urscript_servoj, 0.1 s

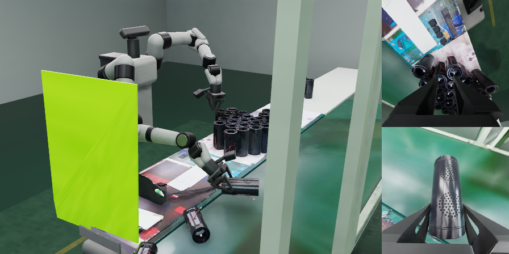R joints -23 19 -7 -77 7 40 -26, 660 -218 80, 69 28 -66, 41 -91 4, 62. L joints -72 77 -71 -132 -8 13 -77, 338 182 230, -2 1 -100, -84 54 2, 32. Camera 1313 -1445 828, -53 77 -34, 82 57 0
servoj([-0.4057, 0.3232, -0.1264, -1.3503, 0.1249, 0.6966, -0.4502]) # right
rq_move(78) # right
servoj([-1.2540, 1.3391, -1.2468, -2.3072, -0.1443, 0.2246, -1.3386]) # left
rq_move(165) # left

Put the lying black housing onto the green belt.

servoj([-0.4062, 0.2542, -0.0689, -1.2737, 0.1374, 0.7506, -0.3302]) # right
rq_move(194) # right
rq_move(164) # left
